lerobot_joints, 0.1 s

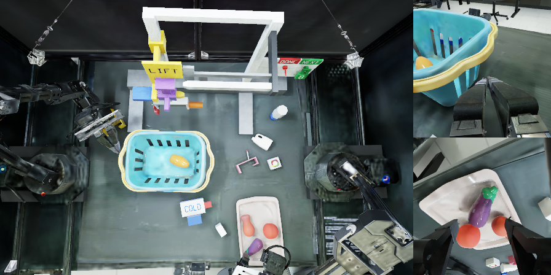R joints 47 28 -4 -8 87 164, -270 -181 79, 37 -16 -92, 41 91 1, 59. L joints 67 18 47 -51 91 160, 81 260 100, -84 -49 -22, -51 86 0, 0. Camera 1 -1 899, 14 -3 -99, 0 -100 3
{"right_j1.pos": 46.6, "right_j2.pos": 28.3, "right_j3.pos": -4.0, "right_j4.pos": -8.2, "right_j5.pos": 87.3, "right_j6.pos": 164.1, "right_grip.pos": 98, "left_j1.pos": 67.4, "left_j2.pos": 18.5, "left_j3.pos": 47.0, "left_j4.pos": -51.2, "left_j5.pos": 90.8, "left_j6.pos": 160.2, "left_grip.pos": 0}

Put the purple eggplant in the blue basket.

{"right_j1.pos": 46.7, "right_j2.pos": 29.7, "right_j3.pos": -4.3, "right_j4.pos": -8.1, "right_j5.pos": 87.8, "right_j6.pos": 164.2, "right_grip.pos": 100, "left_j1.pos": 67.4, "left_j2.pos": 18.5, "left_j3.pos": 47.0, "left_j4.pos": -51.2, "left_j5.pos": 90.8, "left_j6.pos": 160.2, "left_grip.pos": 0}
